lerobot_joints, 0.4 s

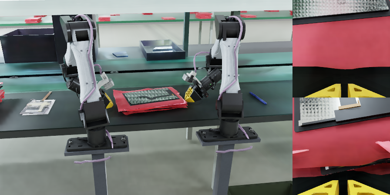R joints -11 119 67 -53 -48 -110, 317 -167 17, -2 77 -64, 100 3 0, 8. L joints 18 110 54 -50 51 110, 276 187 30, 8 -79 -60, -99 -10 0, 6. Camera -805 158 522, 91 -11 -40, -12 -99 0
{"right_j1.pos": -11.1, "right_j2.pos": 119.3, "right_j3.pos": 66.7, "right_j4.pos": -52.5, "right_j5.pos": -48.5, "right_j6.pos": -109.6, "right_grip.pos": 8, "left_j1.pos": 18.2, "left_j2.pos": 109.9, "left_j3.pos": 54.1, "left_j4.pos": -50.0, "left_j5.pos": 51.4, "left_j6.pos": 110.1, "left_grip.pos": 7}

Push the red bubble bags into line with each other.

{"right_j1.pos": -11.1, "right_j2.pos": 119.6, "right_j3.pos": 66.6, "right_j4.pos": -52.9, "right_j5.pos": -50.4, "right_j6.pos": -109.6, "right_grip.pos": 7, "left_j1.pos": 18.6, "left_j2.pos": 110.7, "left_j3.pos": 53.6, "left_j4.pos": -50.4, "left_j5.pos": 51.9, "left_j6.pos": 111.2, "left_grip.pos": 7}
